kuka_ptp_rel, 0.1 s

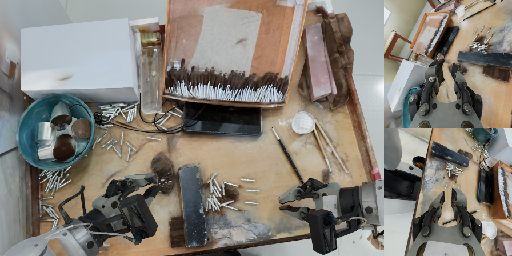R joints -42 -4 5 -119 -81 -23 -24, 237 -153 64, 10 86 -49, 94 8 34, 16. L joints 108 -30 -71 -133 88 -12 -5, 297 105 118, 55 -73 -41, -80 -32 -50, 15. Camera 221 35 837, 24 -2 -97, -10 -99 0

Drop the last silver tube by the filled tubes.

R: PTP_REL {A1 0.18, A2 0.79, A3 0.15, A4 -0.09, A5 -0.05, A6 -0.33, A7 -0.67}
R: GRIP(16.4)
L: PTP_REL {A1 0.05, A2 0.07, A3 -0.08, A4 -0.01, A5 -0.03, A6 0.00, A7 0.03}
L: GRIP(16.0)
